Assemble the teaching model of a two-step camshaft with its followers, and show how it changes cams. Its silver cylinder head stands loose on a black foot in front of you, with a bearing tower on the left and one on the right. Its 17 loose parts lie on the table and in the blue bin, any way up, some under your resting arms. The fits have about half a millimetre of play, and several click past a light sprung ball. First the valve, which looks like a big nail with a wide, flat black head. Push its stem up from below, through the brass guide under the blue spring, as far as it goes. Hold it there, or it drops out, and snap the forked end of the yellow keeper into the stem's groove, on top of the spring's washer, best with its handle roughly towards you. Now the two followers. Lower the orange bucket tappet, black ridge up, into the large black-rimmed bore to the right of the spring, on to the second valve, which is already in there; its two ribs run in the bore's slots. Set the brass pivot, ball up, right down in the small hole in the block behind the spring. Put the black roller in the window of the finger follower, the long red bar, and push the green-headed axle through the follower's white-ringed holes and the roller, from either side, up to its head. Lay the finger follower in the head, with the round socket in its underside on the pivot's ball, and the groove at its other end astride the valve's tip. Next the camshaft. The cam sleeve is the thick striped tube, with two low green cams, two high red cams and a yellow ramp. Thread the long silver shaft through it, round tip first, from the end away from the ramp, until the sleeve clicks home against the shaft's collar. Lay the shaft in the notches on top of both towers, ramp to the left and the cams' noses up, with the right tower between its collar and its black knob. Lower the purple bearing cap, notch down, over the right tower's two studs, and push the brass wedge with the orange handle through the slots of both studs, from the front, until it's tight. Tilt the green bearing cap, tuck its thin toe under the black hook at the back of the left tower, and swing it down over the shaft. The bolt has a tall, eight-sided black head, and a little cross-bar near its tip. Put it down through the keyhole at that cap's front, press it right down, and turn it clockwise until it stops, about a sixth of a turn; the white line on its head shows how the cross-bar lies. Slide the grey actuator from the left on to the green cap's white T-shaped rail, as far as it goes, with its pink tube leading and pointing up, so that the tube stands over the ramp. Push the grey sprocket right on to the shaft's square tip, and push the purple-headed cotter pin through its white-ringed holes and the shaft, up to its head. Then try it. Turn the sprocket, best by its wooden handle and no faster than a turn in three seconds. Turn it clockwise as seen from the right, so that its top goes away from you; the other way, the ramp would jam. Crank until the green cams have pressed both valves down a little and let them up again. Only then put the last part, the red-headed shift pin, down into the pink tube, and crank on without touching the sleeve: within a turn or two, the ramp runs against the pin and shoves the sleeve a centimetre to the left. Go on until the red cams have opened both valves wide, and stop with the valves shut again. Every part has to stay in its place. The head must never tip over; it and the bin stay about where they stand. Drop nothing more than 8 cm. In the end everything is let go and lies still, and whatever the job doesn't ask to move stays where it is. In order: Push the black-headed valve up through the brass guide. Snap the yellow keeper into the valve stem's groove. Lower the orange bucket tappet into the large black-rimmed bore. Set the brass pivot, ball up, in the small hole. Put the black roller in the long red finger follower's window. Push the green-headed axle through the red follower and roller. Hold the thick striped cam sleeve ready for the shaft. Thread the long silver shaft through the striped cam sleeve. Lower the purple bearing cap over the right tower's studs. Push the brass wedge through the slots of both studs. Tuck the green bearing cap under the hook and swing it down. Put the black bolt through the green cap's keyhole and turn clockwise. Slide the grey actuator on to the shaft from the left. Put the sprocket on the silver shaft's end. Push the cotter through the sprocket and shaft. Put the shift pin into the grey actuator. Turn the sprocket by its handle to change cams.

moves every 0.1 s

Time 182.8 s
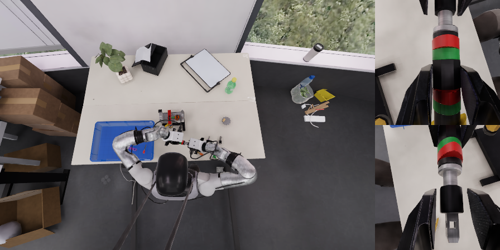C573 R505732293431567526525488596030e567677253 L492732295550586490478501402025e428687284

R503504497 L498501500
R503504498
R503503499
R501502499
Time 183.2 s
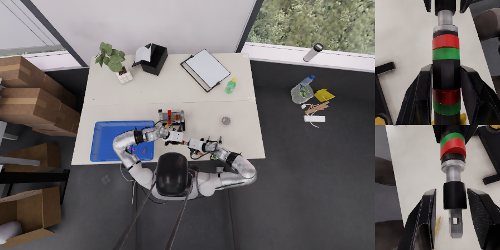C573 R506733293431568525524489596030e567677253 L492732295549586490478500402025e428687284

hold
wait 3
R501499500
R502498500
R504496499
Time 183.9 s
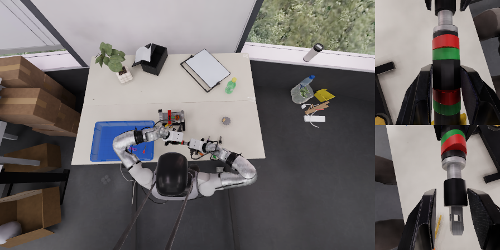C573 R506733292432569525524489596030e567678252 L492732295549586489478500402025e428687284

R505494499
R506492498
R507492496
R508491496
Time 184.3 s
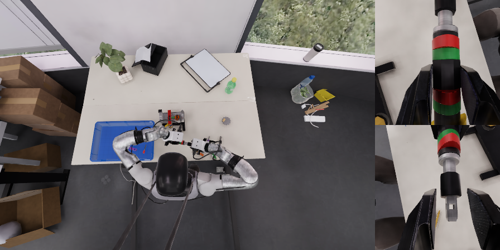C573 R509730292432568526525489596030e569680248 L492732295549586489478500402025e429686284

R509491496
R509490495 L500492505501499499490
R510490496 L500484511501498500490
R509490496501500498529 L499468524503496500490
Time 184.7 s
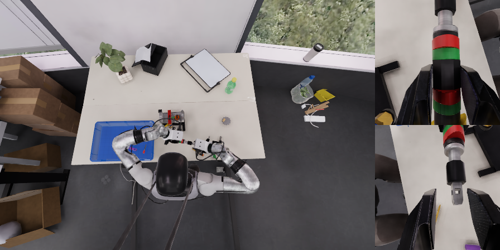C573 R513727291431568526525489596036e571684242 L492728297549587491479502402025e429684284

R510490496501500498529 L498458533504494500490
R512488498503504507517 L495452541505492500490
R515488499504508516500 L493451547505489500490
R519485514508513527500 L489457548504488500490
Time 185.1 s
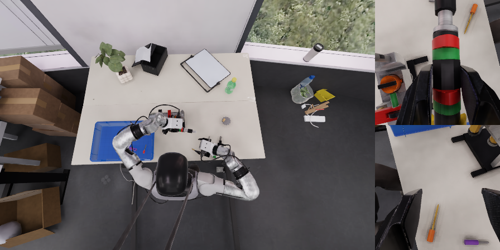C573 R517722291425557534534489593059e572692234 L491711310550587500487507401025e433677284

R523483527510516533500 L486465547502487500490
R522483540510516533500 L480481547501485499490
R519486546508515531500 L478492544501484499490
R515490545504512526500 L479504534500486499490
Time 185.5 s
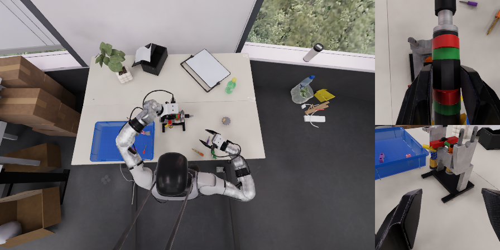C573 R525716305419522554554493584059e571702234 L486704325551585509503508400025e437675285

R513494541502510521500 L484511522499490500490
R509499529500507514500 L490509512499494500490
R506500520500505509500 L495505506
R503500509500503505500 L498502503
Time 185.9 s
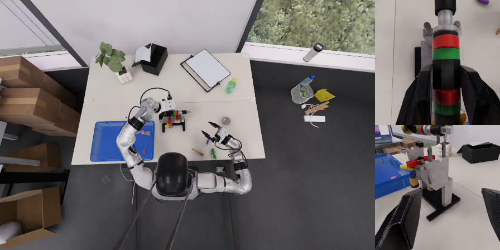C573 R528715315421508561561501579059e571708240 L484707329551585511510507401025e437676286

R501498504 L498502502
R500496501 L498501502
R500496501 L498501502
R499495500 L498501502
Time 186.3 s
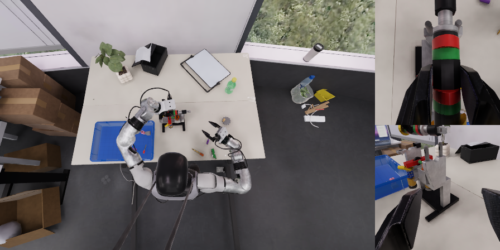C573 R529716315422507562562502578059e571709240 L483707329551585511510507401025e437676286

R499495500
R499495500
R499496500
R499498500
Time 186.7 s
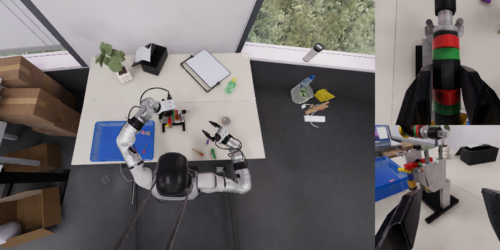C573 R529715316422506562562502578059e571709240 L483707329551585511510507401025e437676286

hold
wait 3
L502503500
L504507500
L506510500500501501490
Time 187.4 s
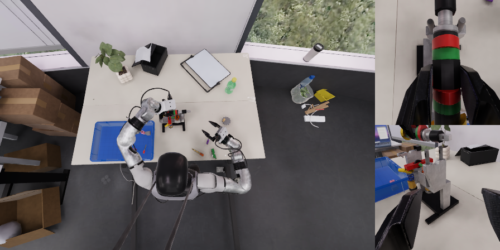C573 R528715316422506562562502579059e571709240 L484708330550586512510508401025e437677286

L507510499
L507509500
L506510500
L504510499
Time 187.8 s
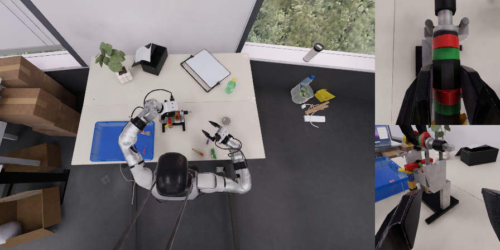C573 R528715316422506562562501579059e571709240 L485712330549586512510508401025e438678287

L502509499
L502508499
L502507499
L502507499
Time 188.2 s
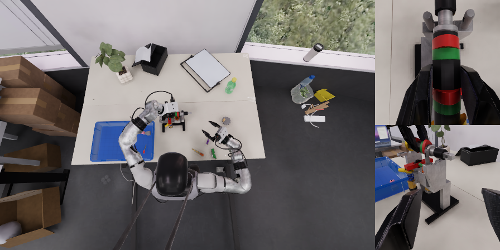C573 R528715316422506562562501579059e571709240 L485716330548587512510508401025e438680288

L503507498
L502503498
L503500498
L502498498
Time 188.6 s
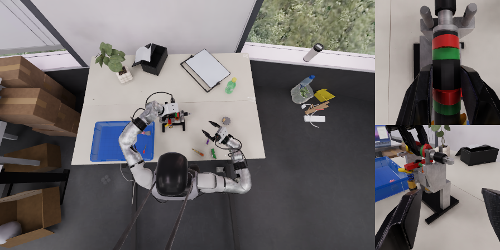C573 R528715316422506562562501579059e571709240 L485717330548587512510509401025e437681288

L502498498
L503498498
L502498498
L502499499
hold
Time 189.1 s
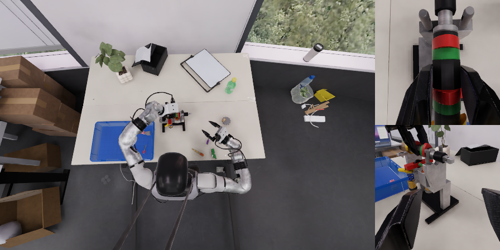C573 R528715316422506562562501579059e571709240 L486717330549586512510508401025e437681288

hold
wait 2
L501501500499500499490
L501502500
L501503499
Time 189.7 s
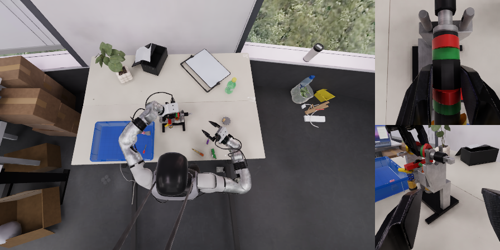C573 R528715316422506562562501579059e571709240 L486717330550586511510507401025e437681288

L500503499
L500503499
L500503500
L500503500
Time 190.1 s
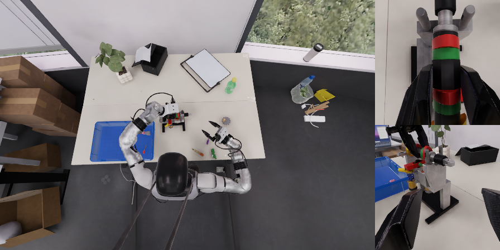C573 R528715316422506562562501579059e571709240 L486719330550586511510507401025e437682288

L499503500
L500504500
L500503500
L500502500
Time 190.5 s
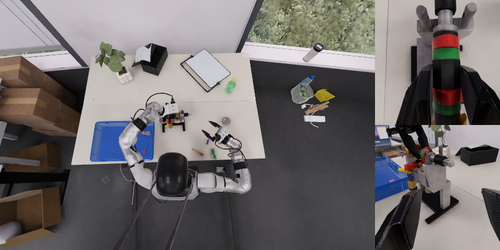C573 R528715316422506562562501579059e571709240 L486719330550586511510507401025e437682288

L500502500
L500502500
L500502500
L500502500
L500502500
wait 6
L500502499
L500503500
L500504500
L500505500
L500504500
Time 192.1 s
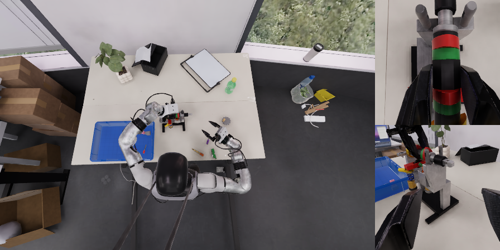C573 R528715316422506562562501579059e571709240 L486720330550586511510507401025e437682288

L500503500
hold
hold
hold
L501500499500501501490
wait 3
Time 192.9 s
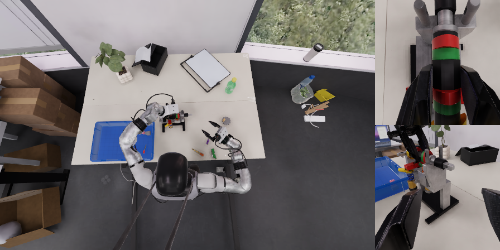C573 R528715316422506562562501579059e571709240 L486721330550586511510507401025e437683288

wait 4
L500499500
L499500500
L500500500500499500519
L500500500500500500519
L498500501500499500514
